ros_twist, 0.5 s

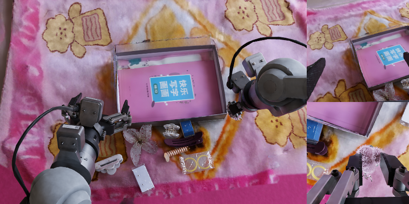R 462 -119 100, 14 8 -99, 46 -89 -1, 26. L 430 212 264, 82 -12 -56, -14 -99 0, 100. Camera 94 94 1064, 38 1 -93, 2 -100 0

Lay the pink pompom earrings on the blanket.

right_twist: {linear: {x: 0.038, y: -0.217, z: -0.022}, angular: {x: 0.00, y: -0.01, z: -0.12}}
right_gripper: {position: 0.000}
left_twist: {linear: {x: 0.000, y: 0.000, z: 0.000}, angular: {x: 0.00, y: 0.00, z: 0.00}}
left_gripper: {position: 0.100}
